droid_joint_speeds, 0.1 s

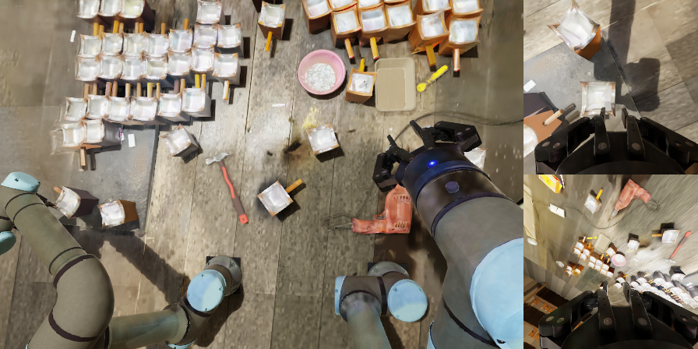R joints 92 -106 62 -81 -90 -31, 394 -159 687, 57 3 -82, -46 83 -30, 35. L joints 146 -68 82 -105 -91 -3, 252 908 197, 1 0 -100, -86 50 -1, 36. Camera 294 0 1180, 8 13 -99, 1 -99 -13

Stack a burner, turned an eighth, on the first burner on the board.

[0.01, 0.01, -0.02, 0.02, -0.01, 0.02, 0.60, 0.00, 0.00, 0.00, 0.00, 0.00, 0.00, 0.60]
